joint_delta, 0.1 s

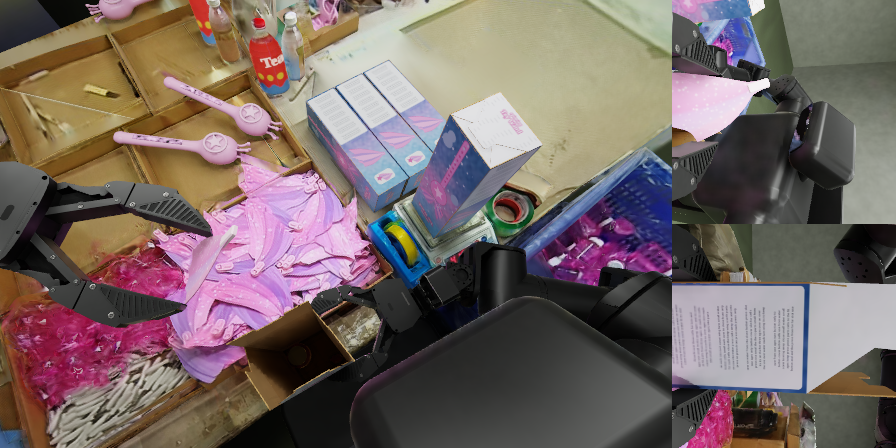R joints 21 -46 30 -140 -23 1 39, 178 82 225, 0 100 0, 100 0 0, 86. L joints 31 126 31 -104 101 -17 -96, 281 134 485, -63 -74 -25, -76 65 -1, 64. Camera 156 53 780, 32 -17 -93, -46 -89 0

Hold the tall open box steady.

R495500501500500501504459 L502438527436496541533459
